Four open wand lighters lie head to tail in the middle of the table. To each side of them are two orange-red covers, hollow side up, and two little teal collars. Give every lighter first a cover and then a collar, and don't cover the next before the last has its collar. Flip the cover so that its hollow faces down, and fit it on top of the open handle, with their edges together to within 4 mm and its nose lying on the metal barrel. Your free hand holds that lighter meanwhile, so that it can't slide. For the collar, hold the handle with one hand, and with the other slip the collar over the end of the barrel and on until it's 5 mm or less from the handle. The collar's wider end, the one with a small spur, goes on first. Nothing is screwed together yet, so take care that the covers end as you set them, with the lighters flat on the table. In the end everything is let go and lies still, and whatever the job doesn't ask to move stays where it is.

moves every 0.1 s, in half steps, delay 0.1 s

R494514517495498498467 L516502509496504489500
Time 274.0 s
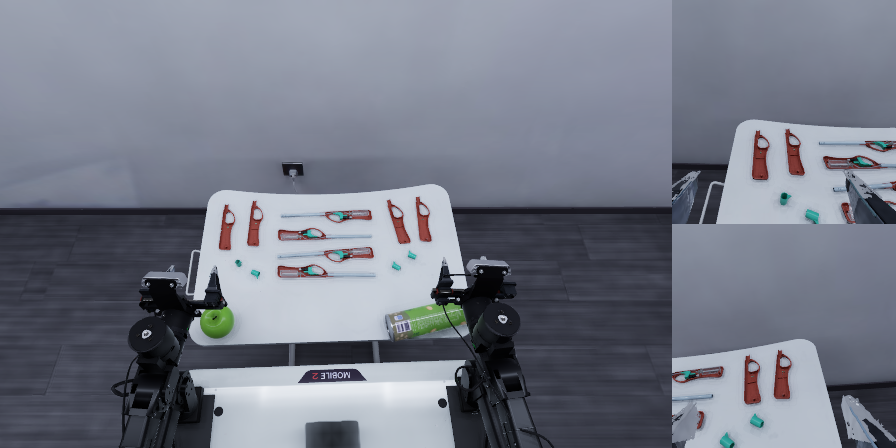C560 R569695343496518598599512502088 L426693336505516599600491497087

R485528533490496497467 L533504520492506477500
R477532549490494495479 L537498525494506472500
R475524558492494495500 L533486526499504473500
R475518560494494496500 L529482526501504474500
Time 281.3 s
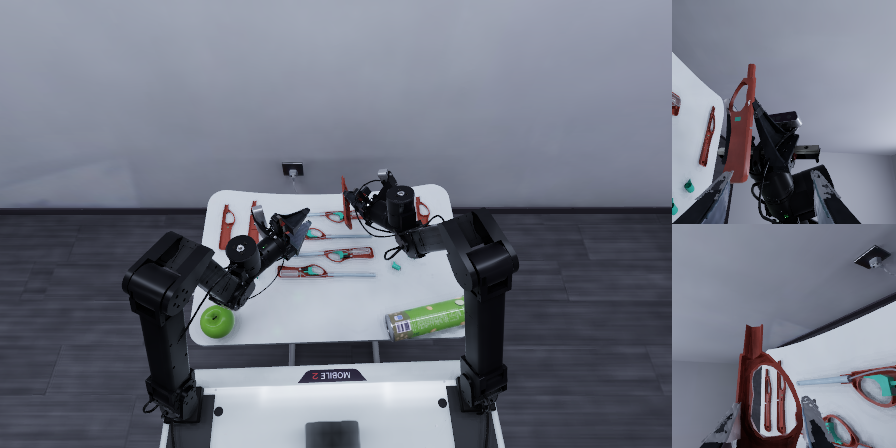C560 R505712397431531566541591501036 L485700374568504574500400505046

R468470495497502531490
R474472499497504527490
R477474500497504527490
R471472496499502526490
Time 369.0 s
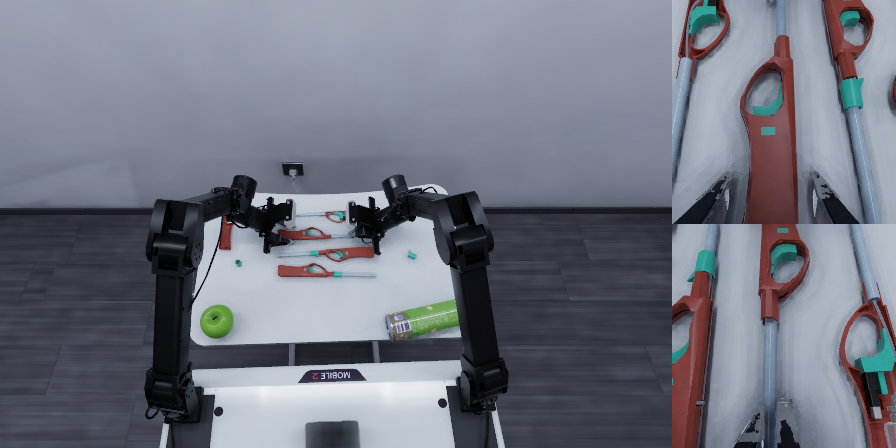C560 R510746384428570499497499600008 L471746384570571502503500400045

L504502500
L503500501
hold
R500500500500500500519 L502500499500500500471
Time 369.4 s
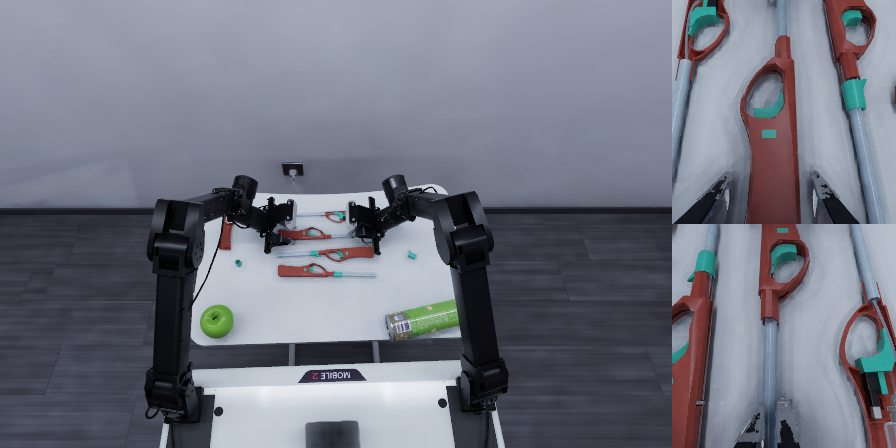C560 R510746384428570499497499600008 L471746384570571502503500400045

R500500500500500500519 L502500499500500500471
R497498499500500500513 L502502499500500500482
R497498497 L502502499500500500487
R497498497 L502500499500500500487
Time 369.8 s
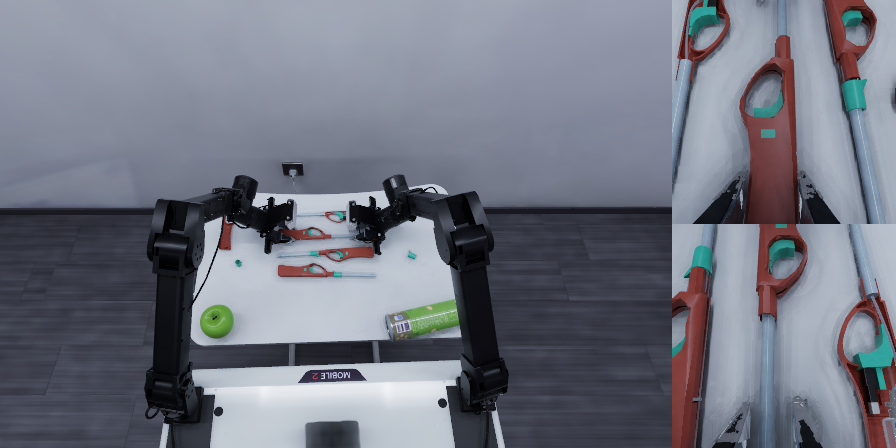C560 R511746384429570499497499600026 L471746384570571502503500400029

R497498497 L500500500500500500487
R497498497
R503478497
R510460498
R534448494500506494500
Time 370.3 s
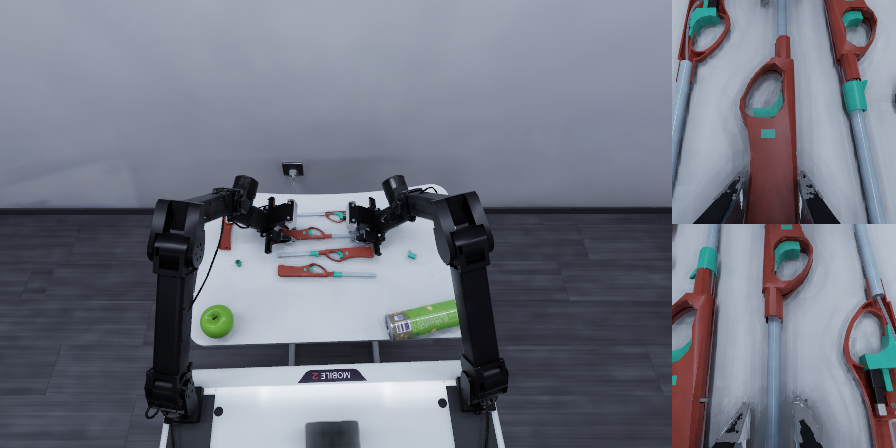C560 R511745383430571497497501600026 L471746384570571502503501400029

R557446492500514487500
R545466494498512490500
R550486490496514484500 L500502500
R561498480492520479500 L500502500499500498490
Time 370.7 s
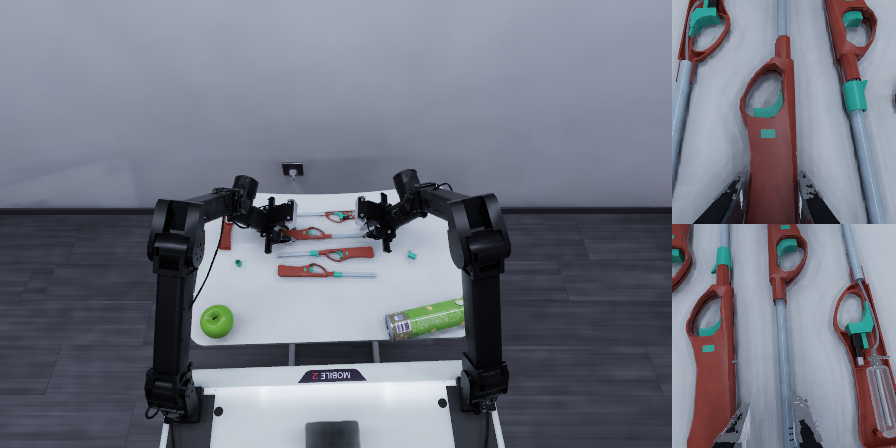C560 R518738381434575501503501600026 L471746384570571502503501400029

R550494486496516482500
R552492491498518482500
R562496484496522478500 L500502500
R551494488496518484500
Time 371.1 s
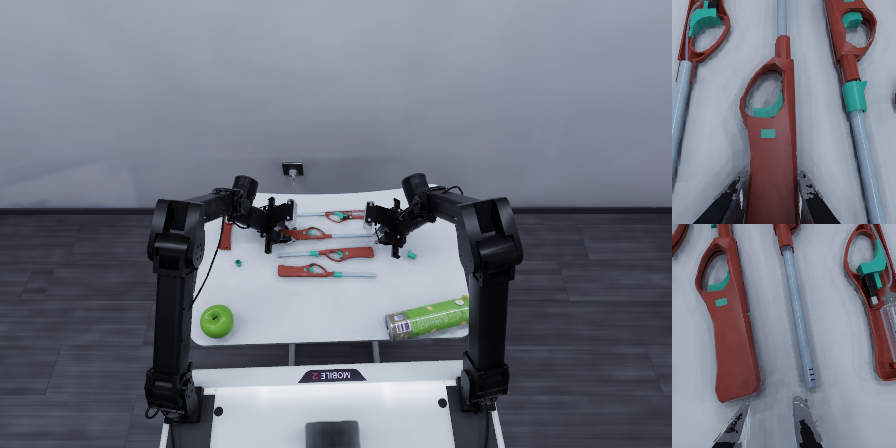C560 R530739376447585504515504599026 L471746384571571502503500400029

R553494489498520484500 L500504500501500497490
R562496484497524480500 L497504499
R550494490498520484500
R549496493501518485500
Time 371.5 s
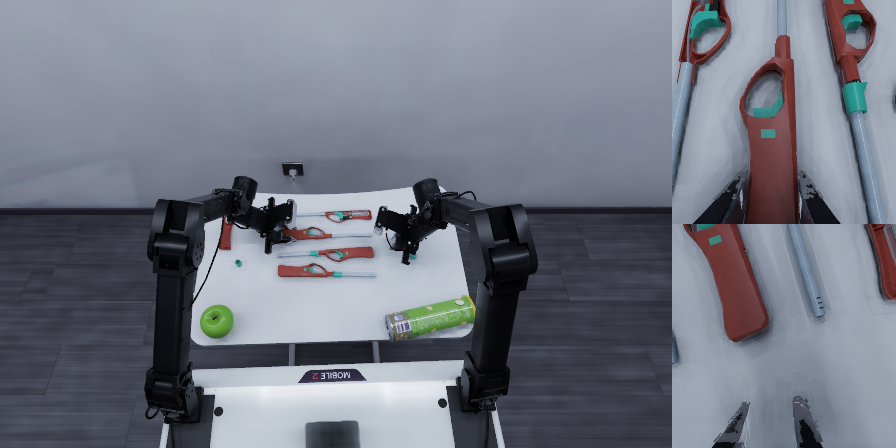C560 R539739372457590507526505597026 L471746384572570502503501400029

R547496489501518485500 L497504499
R550496490501518485500 L497504499
R534494500503514490500 L497504499
R525496499502512493500
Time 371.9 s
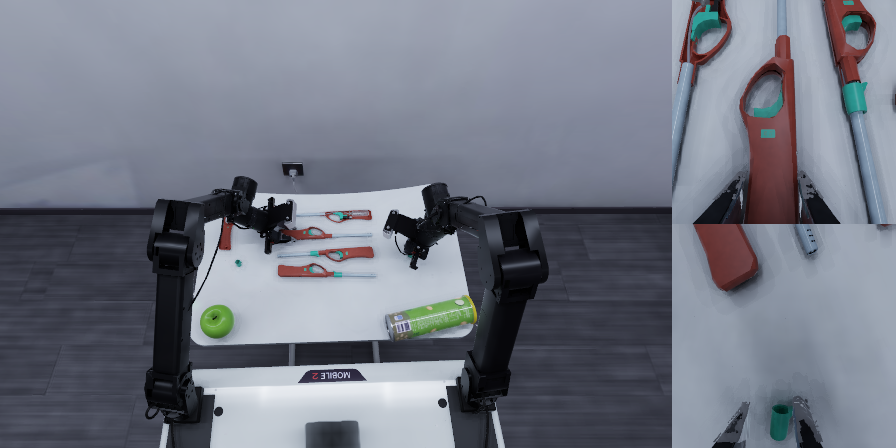C560 R547739369467594509535503594026 L471746384572569503503501400029

R525494499502510493500
R526494501502510493500
R522494501502510493500
R519496499502508493500
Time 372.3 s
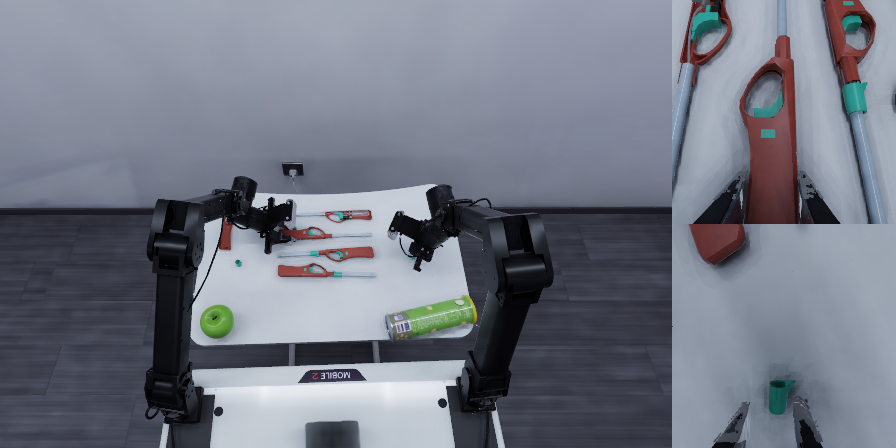C560 R551739368472595511540502592026 L471746384572569503503501400029

R519496499502508495500
R520496501502508495500
R518494504502508495500
R511494507503506497500
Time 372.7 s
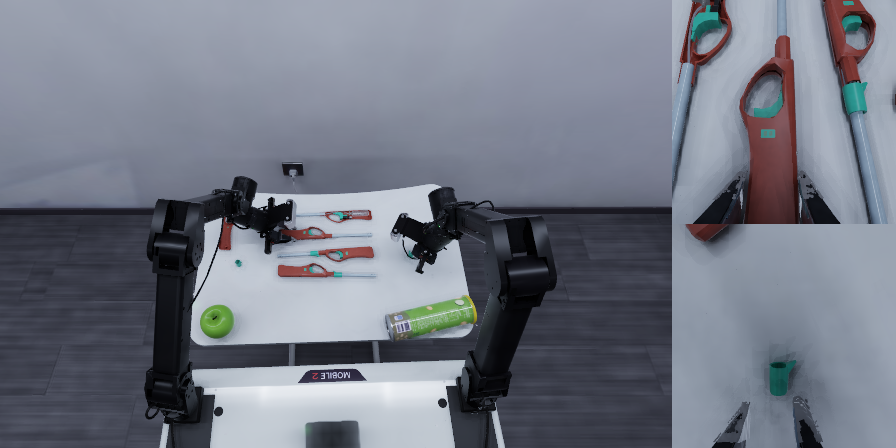C560 R554739367477597511544500590026 L471746384572569503503501400029

R507496506
R504496505
R503494508
R503494509
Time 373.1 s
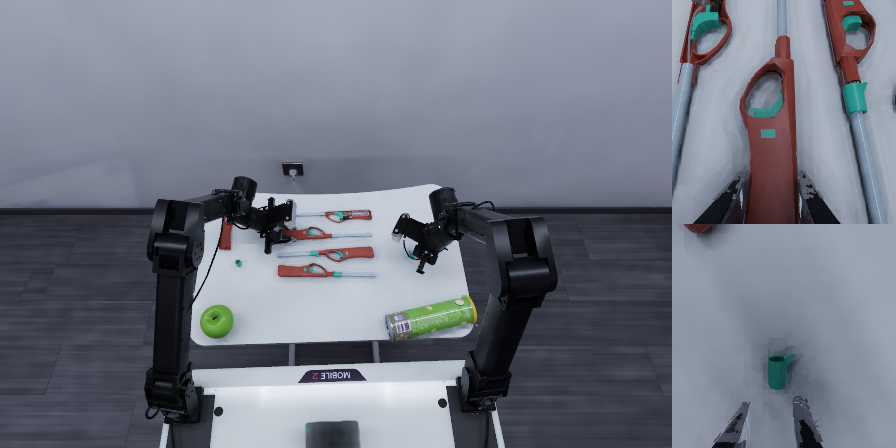C560 R554739366477597511545500589026 L471746384572569503503501400029

R503494509
R503496508
R500496506
R500498504
hold
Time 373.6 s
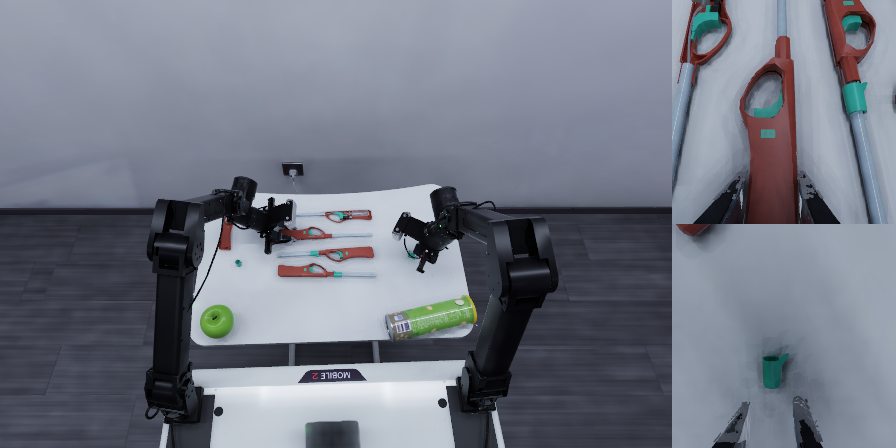C560 R555739367477597513545499589026 L471746384572569503503501400029

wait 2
R498512501
R494522502
R496522500
R494524496
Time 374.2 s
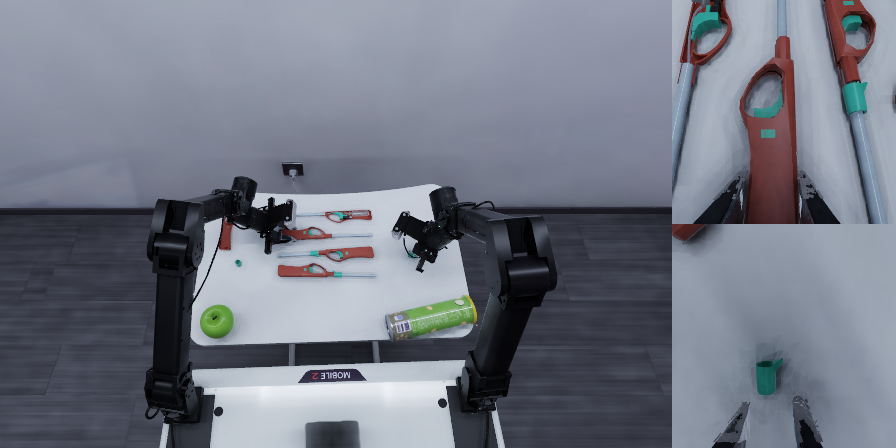C560 R554740368477596514546498589026 L471746384572569503503501400029

R493524498
R493524498
R495522498
R495522498
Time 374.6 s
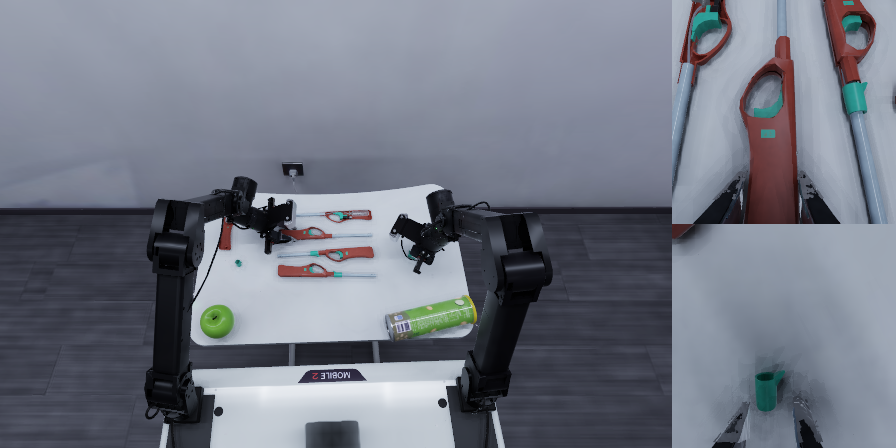C560 R554743369477596514546498589026 L471746384572569503503501400029

R494524496
R494522496
R496514495
R499510496
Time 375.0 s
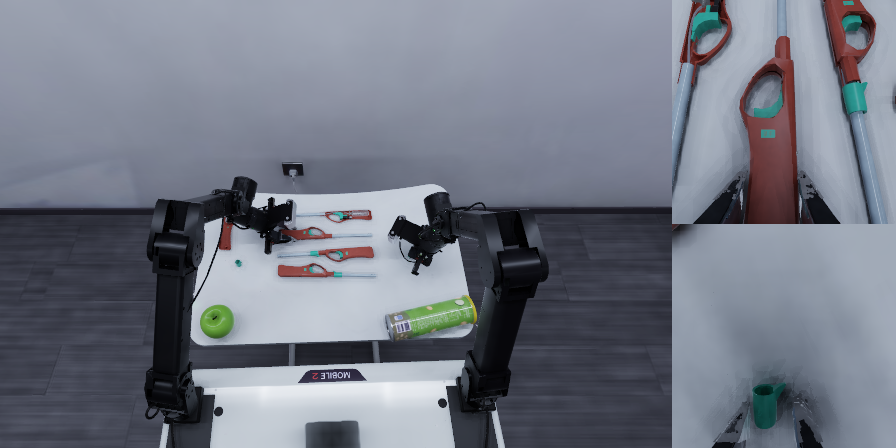C560 R553746369477596514546498589026 L471746384572569503503501400029

R500508496
R500508494
R500506494
R500506494
R499506496
R499504498
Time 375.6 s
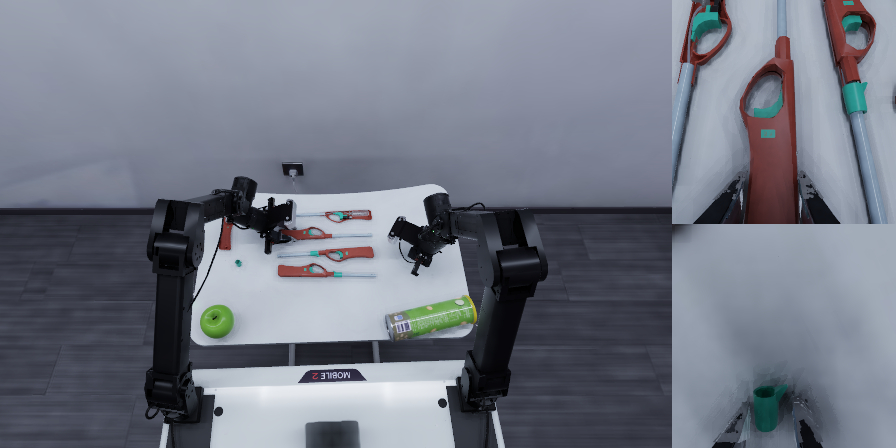C560 R553746368477596514546498589026 L471746384572569503503501400029

hold
hold
hold
R500500500500500500479
R500500500500500500479
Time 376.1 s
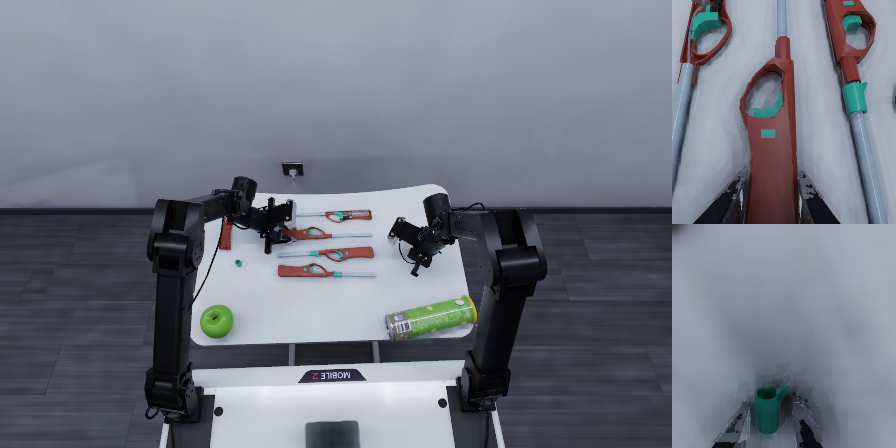C560 R553747368477596513546499589021 L471746384572569503503501400029

R500500500500500500489
R500500500500500500493
R500500500500500500493
R500500500500500500493
R498480501
R496460501500498500490
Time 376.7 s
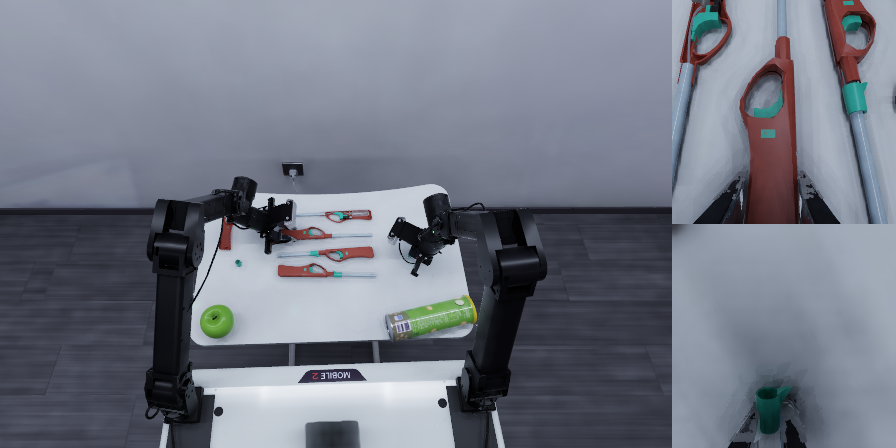C560 R553747368477597513546499589013 L471746384572569503503501400029

R473460519500484500490
R453472534500472500490
R439492537498462501490
R440504533496462501490
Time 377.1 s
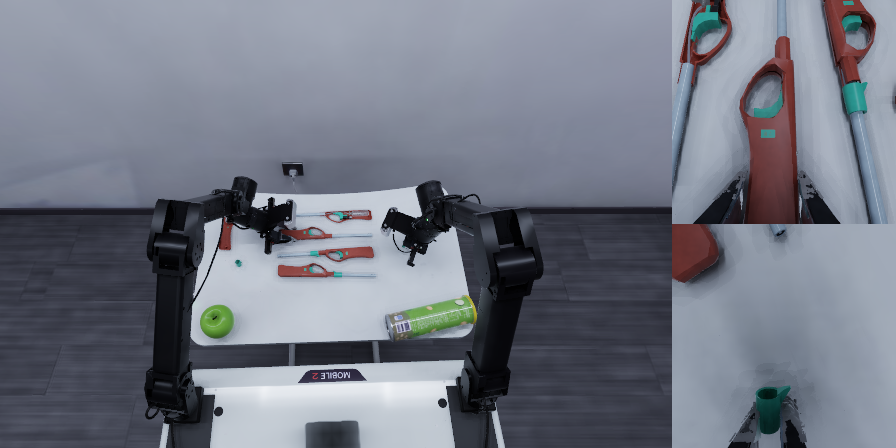C560 R547741374476596512536497593013 L471746384572569503503501400029

R458506520496474501490
R463506516498476501490
R465504519498476501490
R461504521499474503490
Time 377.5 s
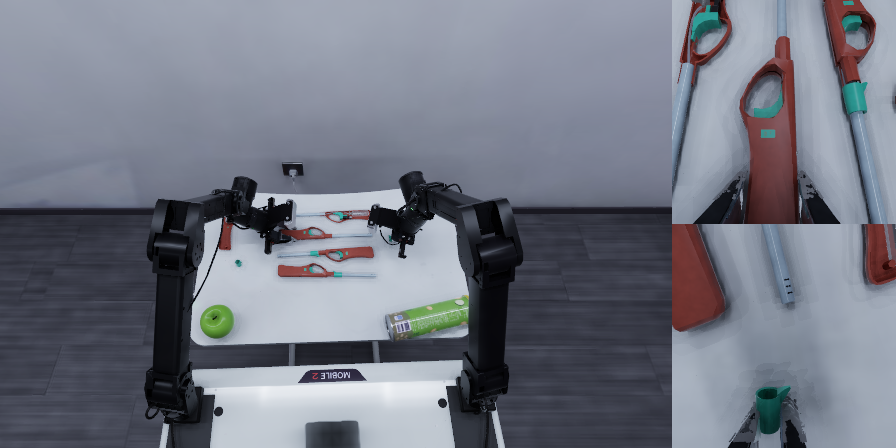C560 R539742379475597507519498598013 L471746384572569503503501400029

R471504513499482503490
R479508508499484503490
R481508507498486501490
R483508506499486503490
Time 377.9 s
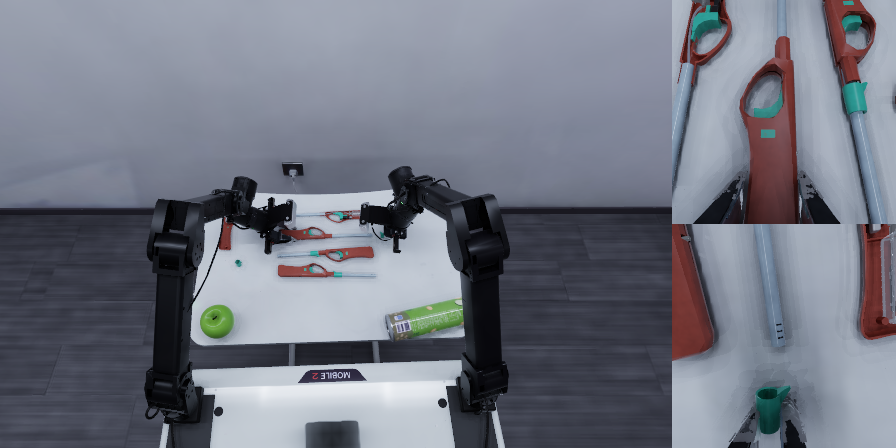C560 R534744383475597504507498600013 L471746384572569503503501400029

R484506504499488503490
R486506503499490503490
R484506504499490503490
R484506504499490503490
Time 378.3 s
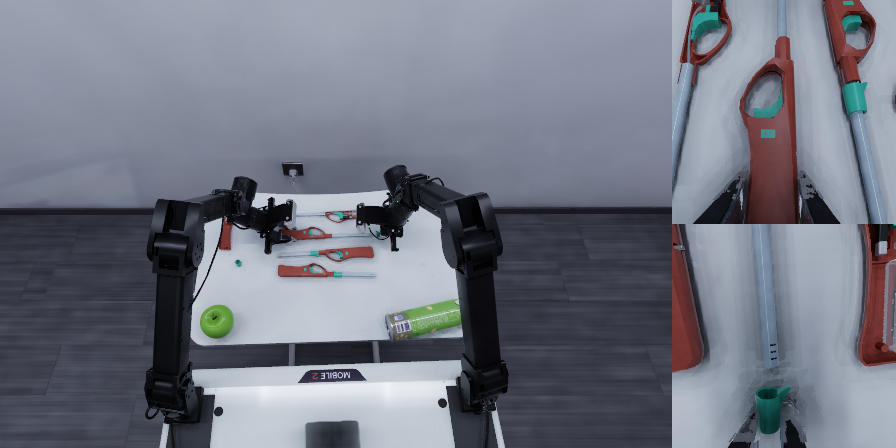C560 R532746384475597502501498600013 L471746384572569503503501400029

R488504502497492503490
R493500498497494503490
R497498497
R497496497
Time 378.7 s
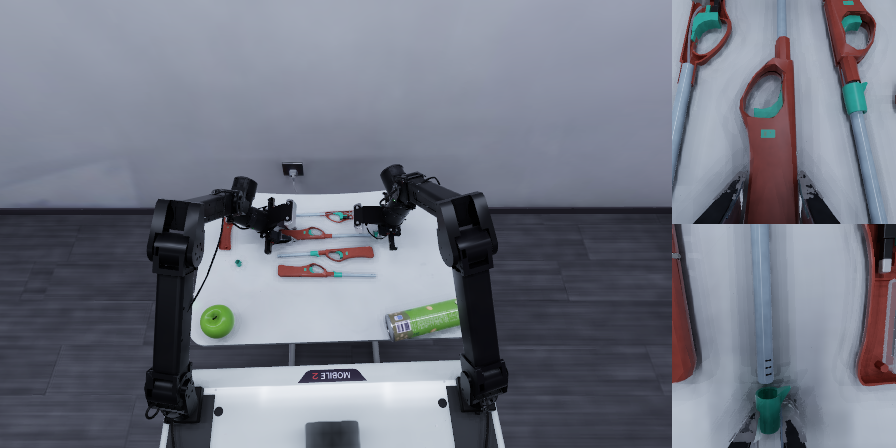C560 R530747385474597501497498600013 L471746384572569503503501400029

R497496497
R497498497
hold
hold
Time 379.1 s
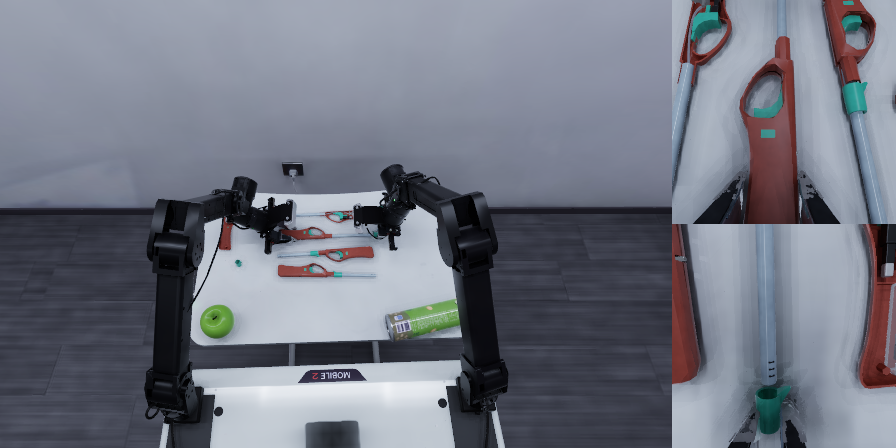C560 R530746384473596500497499600013 L471746384572569503503501400029

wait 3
R498502501
hold
hold
R496502500
R491500499
R489500500
R487500500
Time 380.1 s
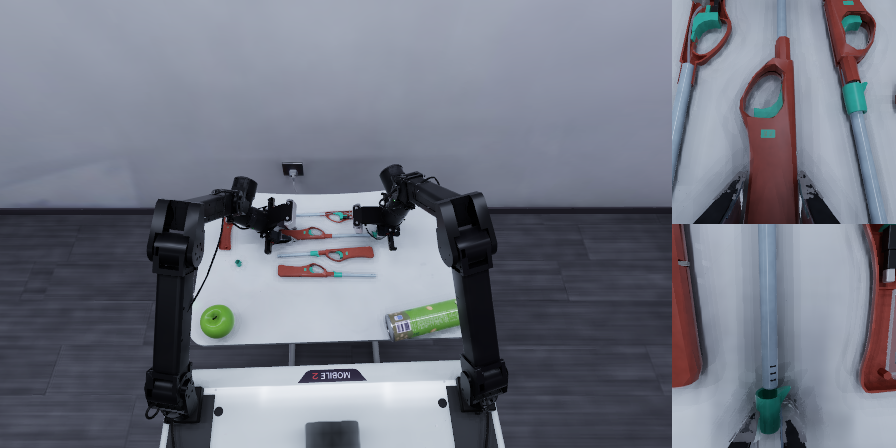C560 R529746384473596500496499600013 L471746384572569503503501400029

R489502500
R489504500
R489502500
R490498502
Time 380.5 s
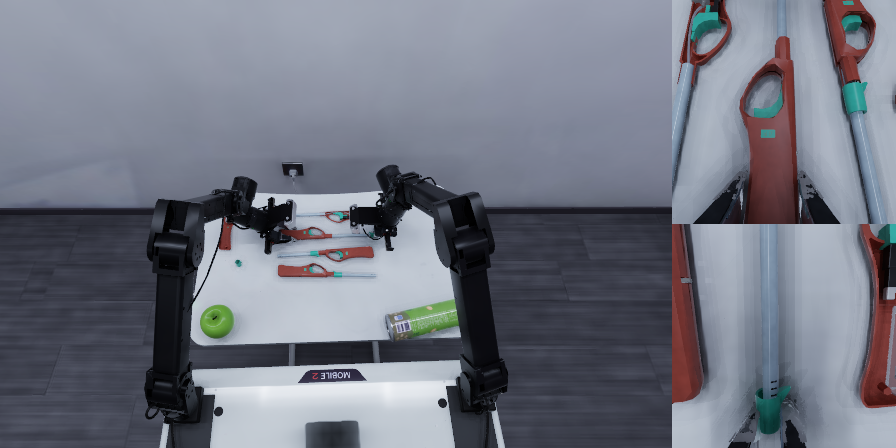C560 R527747384473596500496499600013 L471746384572569503503501400029

R494498500
R498500501
hold
hold
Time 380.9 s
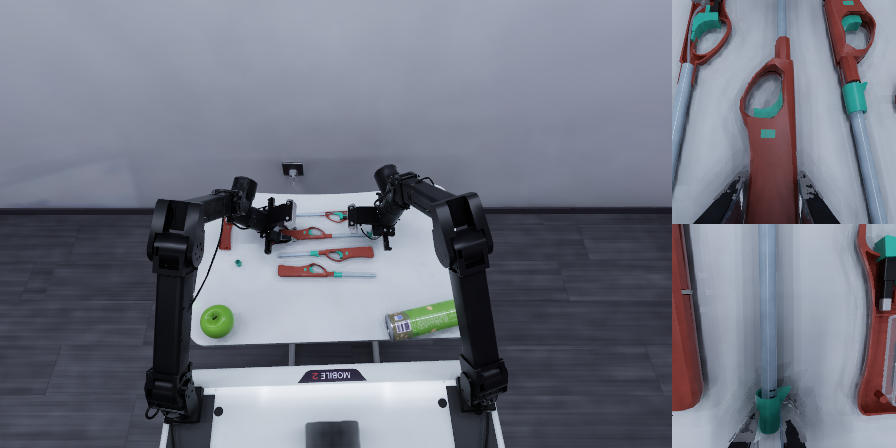C560 R526746384473596500496499600013 L471746384572569503503501400029

R487500499
R474500499
R461500497
R459500498
R459500498
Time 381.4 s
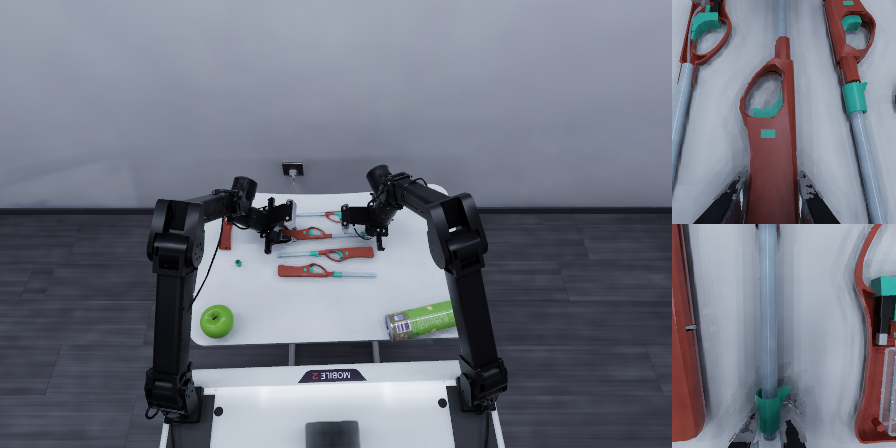C560 R519746384472596500496499600013 L471746384572569503503501400029

R457500499
R457500499
R457500499
R477500500
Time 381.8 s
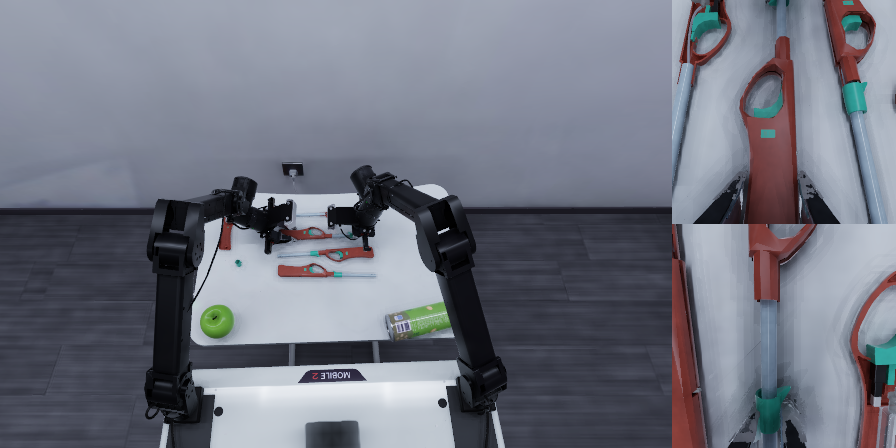C560 R512746384472596500496499600013 L471746384572569503503501400029

R478500499
R478500499
R474500499
R483500500
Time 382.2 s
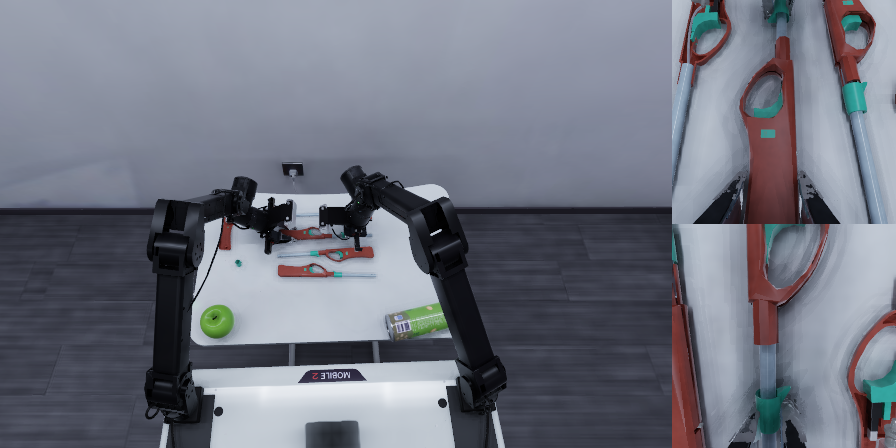C560 R506746384473596500496499600013 L471746384572569503503501400029

R490500502
R490500502
R487500500
R485500499
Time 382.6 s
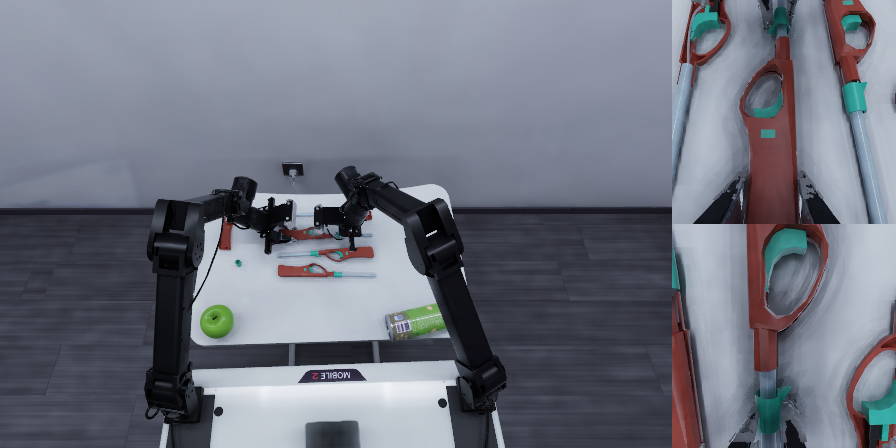C560 R503746384473596500496499600013 L471746384572569503503501400029

R487500500
R489500500
R494500502
hold
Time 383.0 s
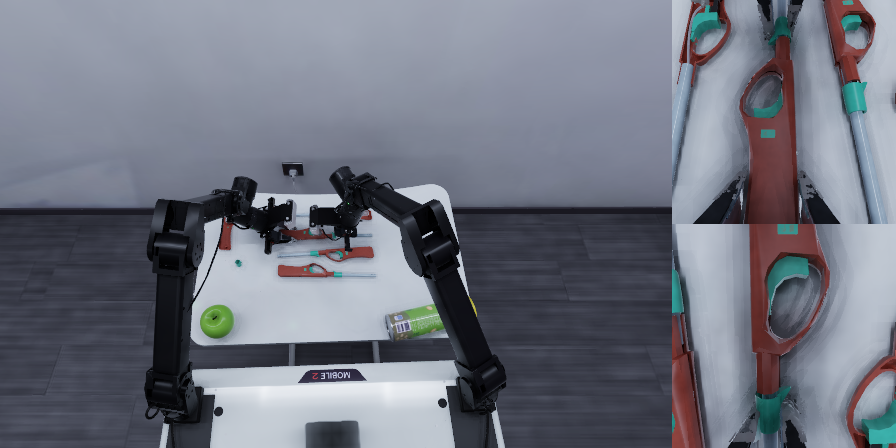C560 R501746383473596500496499600013 L471746384572569503503501400029

hold
hold
hold
hold
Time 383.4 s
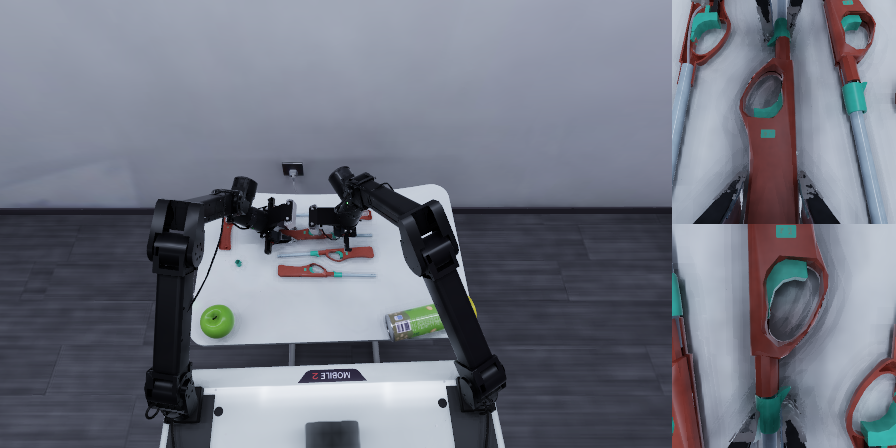C560 R501746384473596500496499600013 L471746384572569503503501400029

hold
hold
hold
R500500500500500500520 L498500501
R500500500500500500520 L500498500500498504490
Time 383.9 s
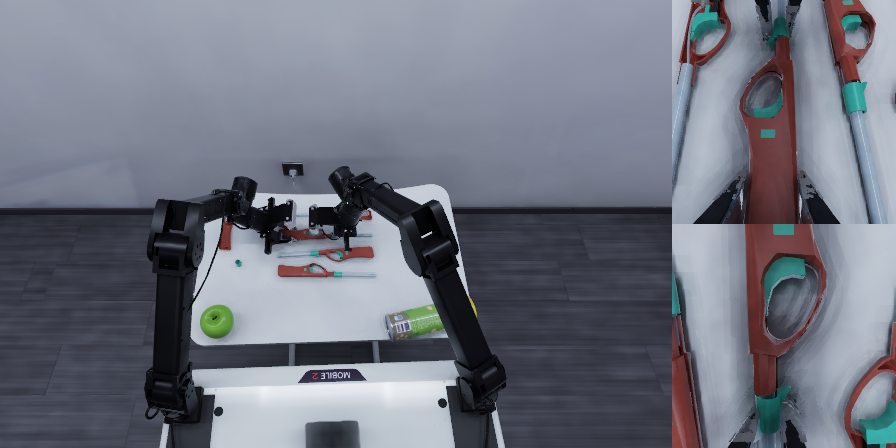C560 R501746384473596500496499600016 L471746384572569503503501400029

R500500500500500500515 L500498500498498505521
L500498500500500504521
L499498498498500501516
L505494496
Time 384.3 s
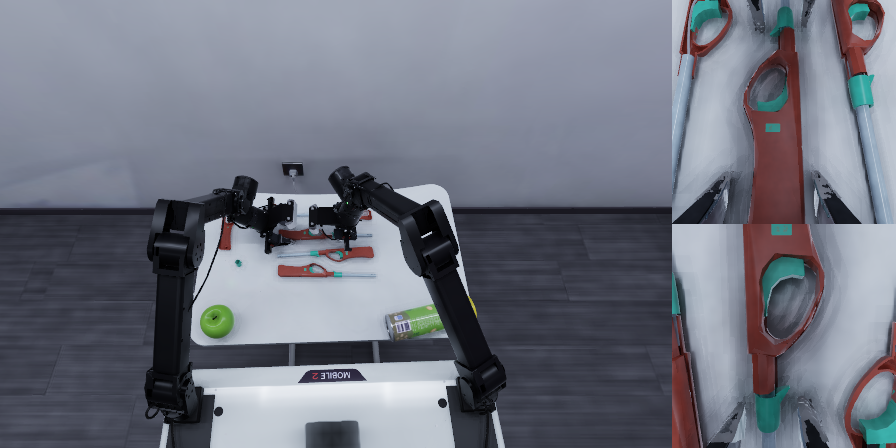C560 R501746384473596500496499600031 L471747385569572504503502400048

L505494496
L505494496
L506494498
R500492500 L505484502
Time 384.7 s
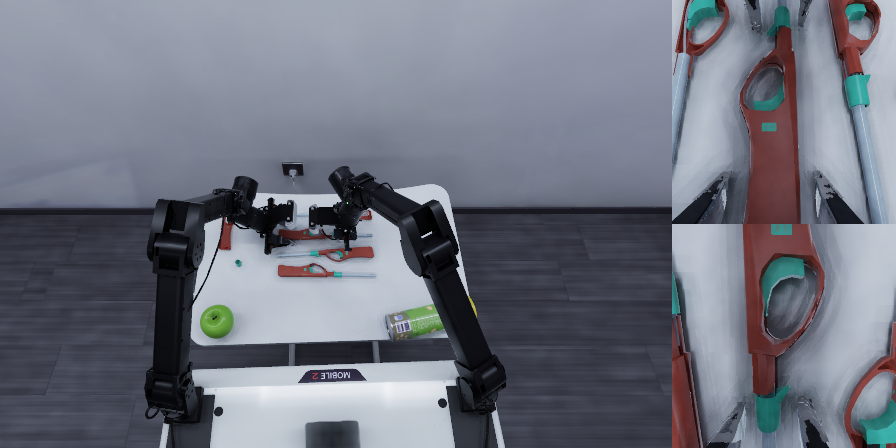C560 R501746384473596500496499600031 L471747384569572502503500400049

R500482500 L506474504
R500464500501502502500 L501454504500496496500
R500448500499504503500 L499434509503494497500
R498436501494512513500 L485432516507480495500
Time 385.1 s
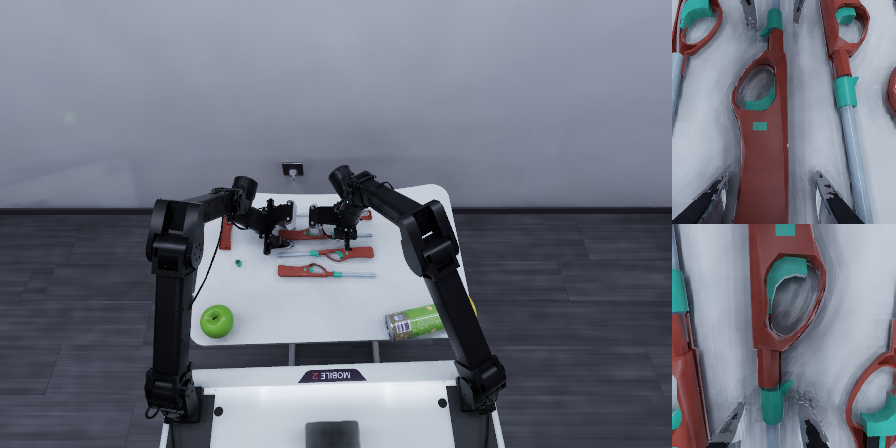C560 R501744383474597499497500600031 L470745383569573501504498400049

R499436496489520521500 L469448515504466494500
R499450492484524527500 L460468519504456494500
R499462492483526528500 L457476527507452495500
R495468491483526530500 L459480528509454495506
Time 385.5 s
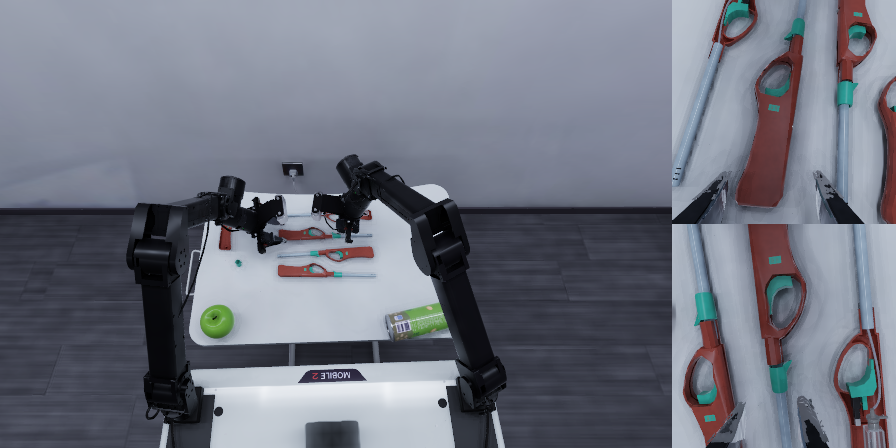C560 R502735383464593496509507599031 L464739382567573515524498403049

R492468495484528531500 L461480527509454495506
R490466497486528531500 L459480528509454495500
R491466499486528531500 L457478529509454497500
R492466496486526531500 L457478529509454497500
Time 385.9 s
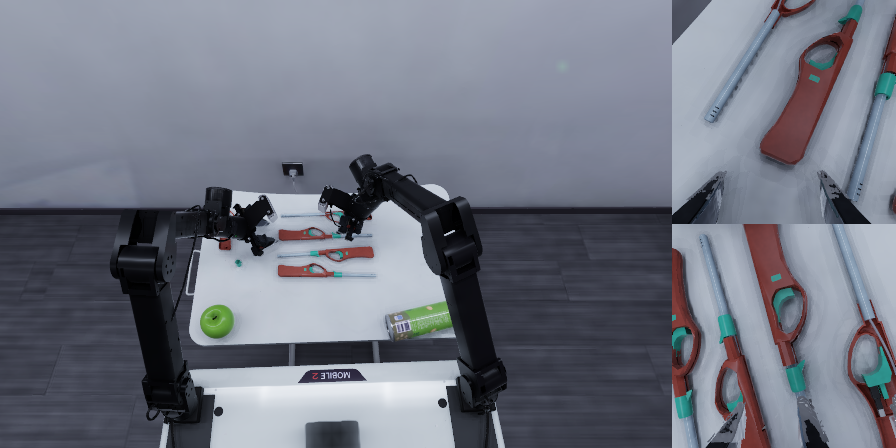C560 R501731381449586494524521595031 L456740383559574533550498414054

R493466498484528531500 L457478529509454495500
R493466498484528531500 L455478529511454494500
R493464498486528533500 L455478527511452496500
R493464498486526533500 L455478527511452496500
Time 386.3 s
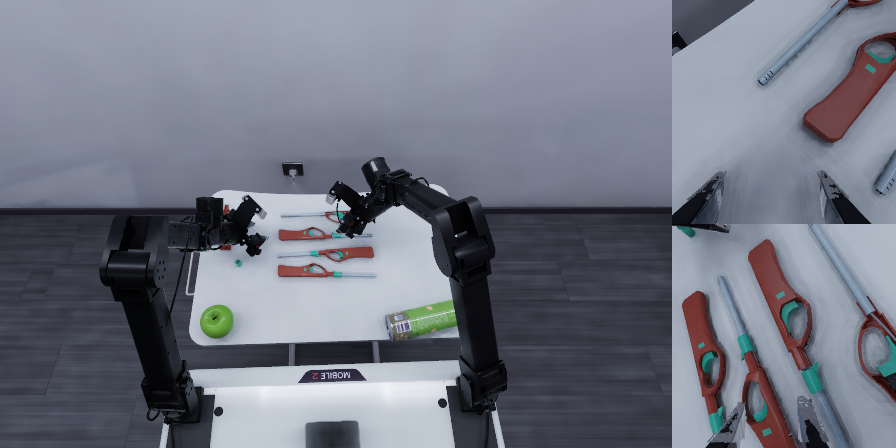C560 R501728379434575497538537585031 L446741384544574550575499434054

R492462501486526533500 L455476527511454496500
R492462501486526533500 L452476526509454497500
R494462500486526531500 L452478526509454497500
R494462502486526533515 L454478525511454496500
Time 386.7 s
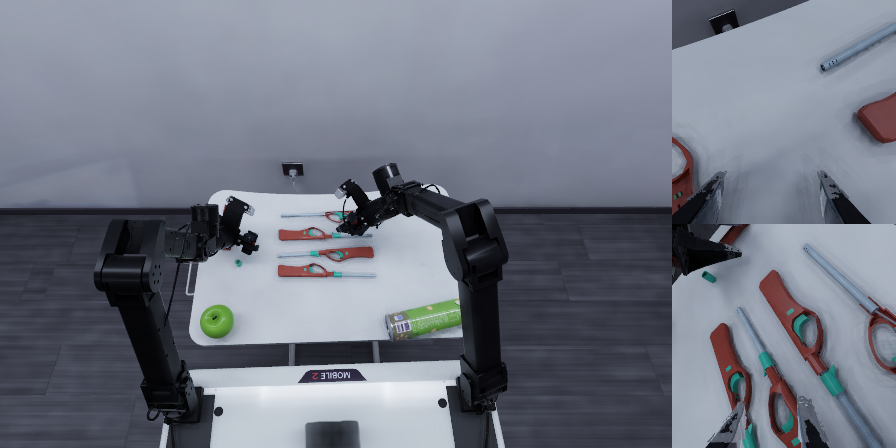C560 R501724378422563502544552573031 L437741386527574561591501458054

R494462502488526532515 L453478524511454496500
R495468504493518522508 L470476522511470496500
R495468504494514519500 L474476522511474496500
R496472501494514519500 L476478522509474497500
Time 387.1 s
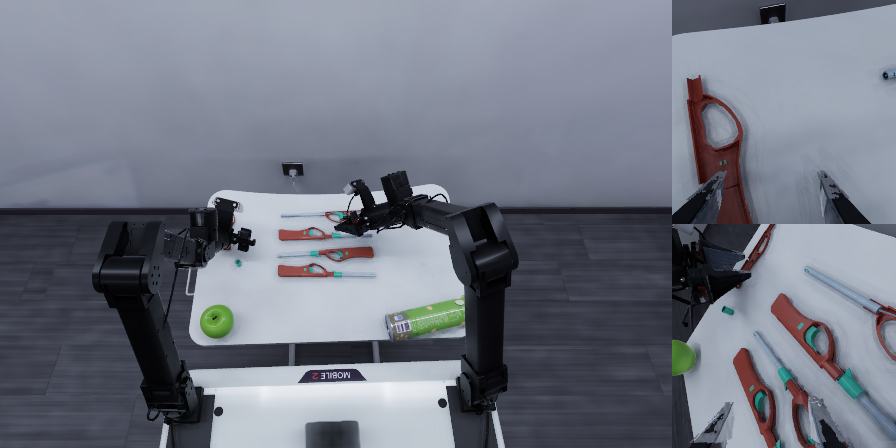C560 R501720378416553509547563562046 L431741386514574566598501478054

R498474501495514521500 L472478521510472498500
R497474503497510516500 L482476520509480497500
R497474503499508513500 L488476519511484496500
R498476501500508513500 L488478519511486496500
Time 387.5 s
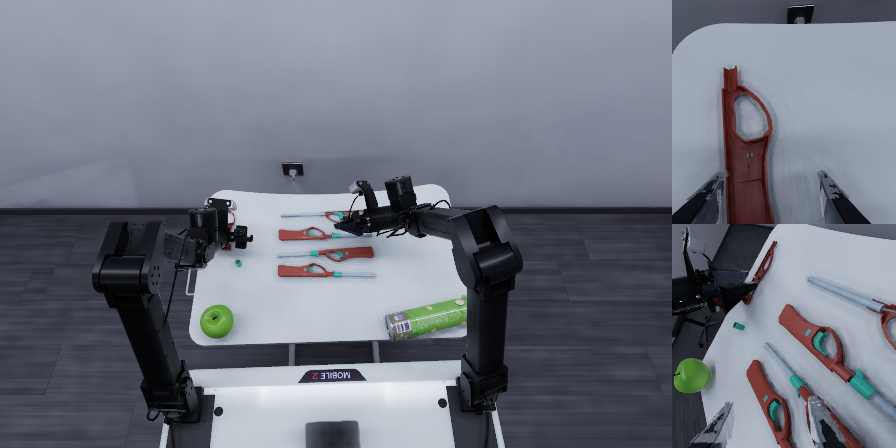C560 R501719378413548513547570555046 L427741387505574567600502491054

R498478501499508513500 L485478518510484498500
R498478501499508513500 L485478518510484498500
R498476501499508515500 L485480518510484498500
R498478501502504512500 L490480519509488497500
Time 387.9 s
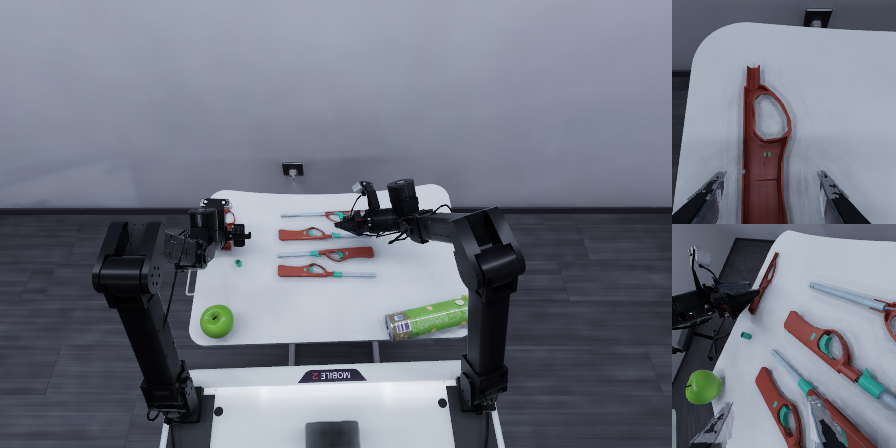C560 R501717377411543518546575548046 L424741387497574568600502502054

R499480503505502507500 L496480518509494497500
R499482503506500504500 L500480517509498497500
R499486503506498504500 L500480517510498498500
R499488503 L502480518510500498500
